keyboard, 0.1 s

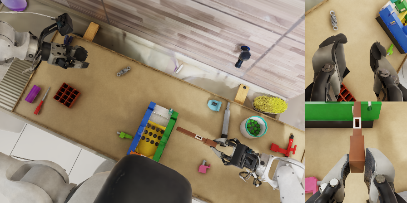R 208 957 53, -88 25 41, 42 -2 91, 19. L -222 852 316, 83 56 -4, 29 -49 -82, 29. Camera 1060, 0 98 21, 100 0 0

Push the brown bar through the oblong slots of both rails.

R> a2 f4 x19 L> z2
